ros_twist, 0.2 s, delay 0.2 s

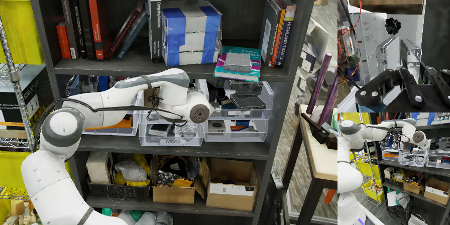R 769 -187 618, 95 16 -26, 26 4 97, 24. Camera -408 -273 1285, 82 12 -56, 15 -99 0

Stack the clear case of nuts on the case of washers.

twist: {linear: {x: -0.142, y: -0.006, z: 0.039}, angular: {x: 0.04, y: -0.28, z: 0.00}}
gripper: {position: 0.000}
